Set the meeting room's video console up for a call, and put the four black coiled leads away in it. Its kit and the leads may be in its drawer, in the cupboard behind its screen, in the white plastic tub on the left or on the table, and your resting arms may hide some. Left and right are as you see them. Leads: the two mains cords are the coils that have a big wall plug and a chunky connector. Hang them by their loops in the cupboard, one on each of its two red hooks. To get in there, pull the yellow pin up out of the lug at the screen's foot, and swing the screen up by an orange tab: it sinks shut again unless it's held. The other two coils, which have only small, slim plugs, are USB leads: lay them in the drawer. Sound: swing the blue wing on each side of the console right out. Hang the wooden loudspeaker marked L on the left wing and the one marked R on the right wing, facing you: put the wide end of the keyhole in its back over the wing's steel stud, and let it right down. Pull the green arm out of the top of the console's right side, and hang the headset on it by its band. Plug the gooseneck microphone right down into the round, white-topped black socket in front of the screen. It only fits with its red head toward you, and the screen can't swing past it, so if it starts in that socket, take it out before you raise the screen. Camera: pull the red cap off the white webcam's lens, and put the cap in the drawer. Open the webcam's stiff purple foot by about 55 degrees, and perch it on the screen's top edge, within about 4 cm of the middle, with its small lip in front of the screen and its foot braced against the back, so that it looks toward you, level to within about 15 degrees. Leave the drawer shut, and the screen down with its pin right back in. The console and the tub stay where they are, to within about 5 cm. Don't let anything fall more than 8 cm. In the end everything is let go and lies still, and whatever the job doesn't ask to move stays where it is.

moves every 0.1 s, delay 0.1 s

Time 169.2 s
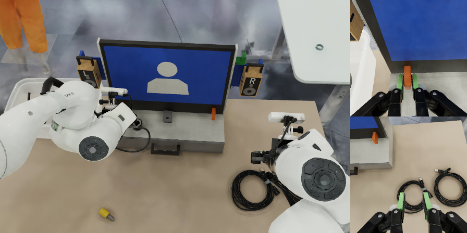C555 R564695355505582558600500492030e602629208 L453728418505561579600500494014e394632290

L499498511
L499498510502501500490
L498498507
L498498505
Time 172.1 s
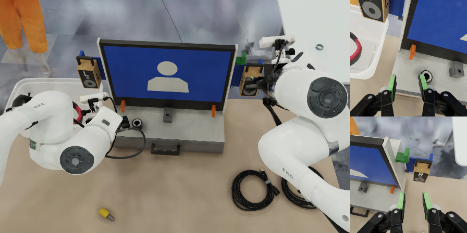C555 R558668402492567574599499512030e593620243 L450716399506565576596477513041e390623268

R495493535506496502500 L497495477495494491500
R495498535506497502500 L496494475495492490500
R492503534506497502500 L496492471494491488500
R494505524504498501500 L497494478496494492500
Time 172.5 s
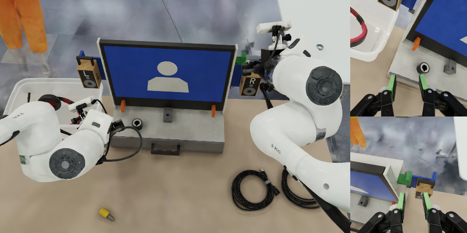C555 R556667415487560579599500516030e589620253 L448713389507569572590464526041e388621258

R496507518 L496494477494494492500
R497507514 L496494473491491489500
R495512519 L494499464487491489500
R494513521 L494504462487492491500
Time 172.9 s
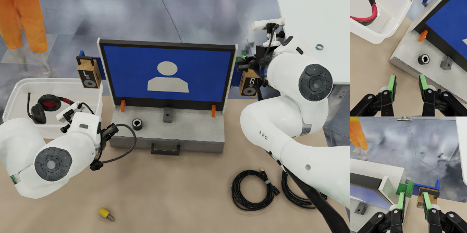C555 R554670423486558580598500517030e584622261 L446710379509575565580455541041e384620248

R496507513 L497516468485492492500
R500500504 L496521471485492492500
R501498499 L497513482491496495500
R508500499 L497513481491498496500
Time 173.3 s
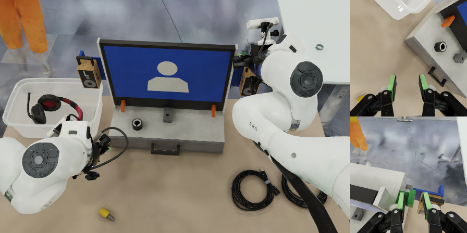C555 R553672427486558580598500517030e580623265 L444716367511586550569457558041e378621242

R515502500 L497518476486495495500
R512500500 L499515481489497496500
R520500500 L498512483490498497500
R530500499 L496518477485497497500
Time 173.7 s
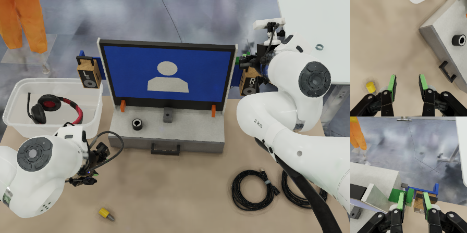C555 R557672427486558580598500518030e582623264 L443722359514592537563463568041e375621242

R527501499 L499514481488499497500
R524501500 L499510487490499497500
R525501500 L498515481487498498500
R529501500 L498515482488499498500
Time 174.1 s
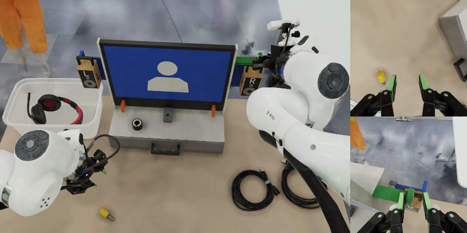C555 R567672426486558580598500518030e584622263 L441728351516597520560475576041e373621243

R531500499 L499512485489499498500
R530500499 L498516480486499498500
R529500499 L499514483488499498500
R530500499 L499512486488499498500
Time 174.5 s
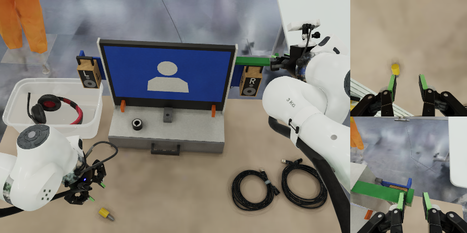C555 R580672425486558580598500517030e586622262 L440734343518598502558488581041e374621247

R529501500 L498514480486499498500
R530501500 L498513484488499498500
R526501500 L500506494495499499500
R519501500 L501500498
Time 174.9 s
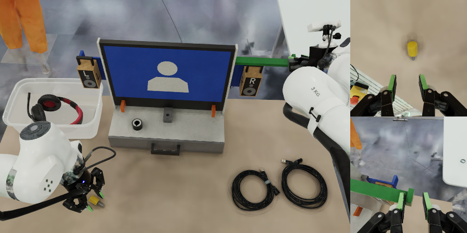C555 R591672424486558580598500518030e587622261 L439740337520597486556500583041e375621251

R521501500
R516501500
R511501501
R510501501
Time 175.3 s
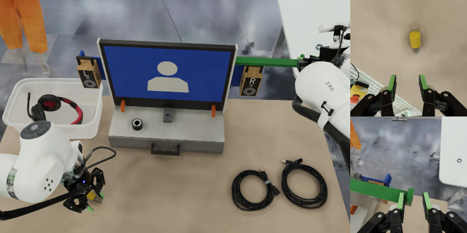C555 R597672424486558580598500518030e588622261 L439739337520597486556500583041e376621251

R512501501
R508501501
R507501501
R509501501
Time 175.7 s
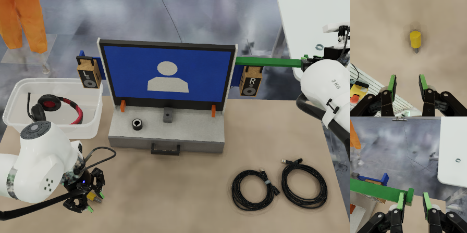C555 R600672423485558580598500518030e589622261 L439739337520597486556500583041e376621251

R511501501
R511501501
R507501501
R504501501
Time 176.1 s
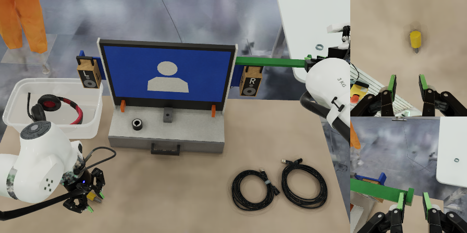C555 R602672423485558580598500518030e589622261 L439739337520597486556500583041e375621251

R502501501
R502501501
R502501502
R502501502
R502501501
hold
